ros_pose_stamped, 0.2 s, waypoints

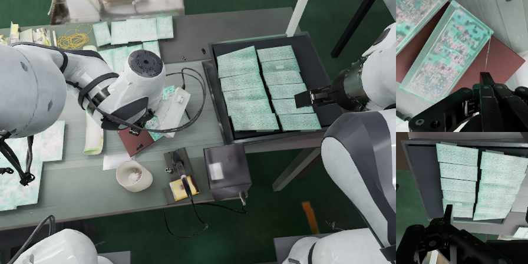R 317 -273 355, 43 -3 -90, -7 100 -7, 88. L 428 159 98, 13 20 -97, -92 38 -4, 0. Camera 16 18 850, 44 -4 -90, -9 -100 0
right_pose: {position: {x: 0.3173, y: -0.2728, z: 0.3551}, orientation: {x: -0.042, y: 0.974, z: -0.027, w: 0.219}}
right_gripper: {position: 0.0878}
left_pose: {position: {x: 0.4276, y: 0.1587, z: 0.0984}, orientation: {x: -0.553, y: 0.824, z: 0.050, w: 0.111}}
left_gripper: {position: 0.0003}

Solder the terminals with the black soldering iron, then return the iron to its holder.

right_pose: {position: {x: 0.3010, y: -0.2289, z: 0.3318}, orientation: {x: -0.031, y: 0.973, z: -0.022, w: 0.228}}
left_pose: {position: {x: 0.4315, y: 0.1483, z: 0.1014}, orientation: {x: -0.611, y: 0.783, z: 0.073, w: 0.091}}
left_gripper: {position: 0.0002}
